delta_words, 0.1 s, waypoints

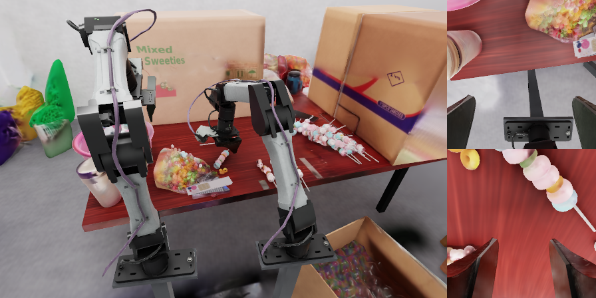R 30 563 810, -9 100 4, -41 -7 91, 46. L -252 328 623, -5 89 46, 99 1 10, 87. Camera 637, 0 58 82, 100 0 0

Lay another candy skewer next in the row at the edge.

R left 32 down 3 away 4 tipnear 2 ccw 19 tipleft 4 open 1 L right 0
